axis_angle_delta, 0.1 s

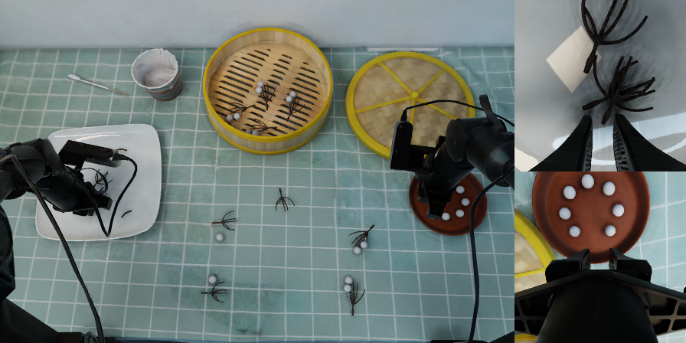R 291 -277 52, 1 0 -100, -97 25 -1, 23. L 269 351 22, 1 1 -100, -22 -98 -1, 13. Camera -1 0 855, 38 3 -92, 1 -100 -3

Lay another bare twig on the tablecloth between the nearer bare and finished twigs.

right position: 0.0 0.0 0.0; rotation: -0.68 -0.05 0.73 0.1; gripper: 2.3
left position: -0.1 -0.2 -0.3; rotation: -0.14 0.68 -0.72 0.6; gripper: 1.1
